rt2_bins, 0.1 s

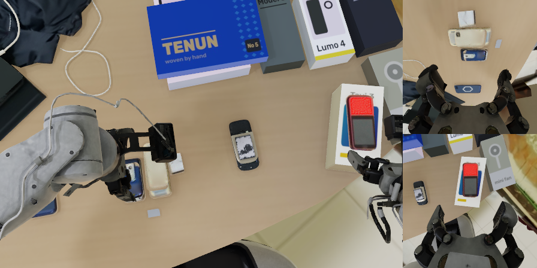R 316 -352 156, 65 -12 -75, -18 -98 0, 119. L 381 138 109, 1 -15 -99, -100 1 -1, 119. Camera 230 12 910, 23 -4 -97, -17 -99 0

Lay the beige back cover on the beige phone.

0 128 128 128 128 128 128 0 128 128 128 128 128 128 0
